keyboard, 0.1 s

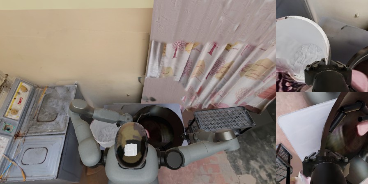R 433 1482 484, -35 89 30, -86 -43 28, 13. L -142 1353 551, -25 93 27, 87 10 48, 5. Camera 1560, 2 83 56, 100 -2 0

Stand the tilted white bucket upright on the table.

R> x13 L> d1 f3 w1 x5
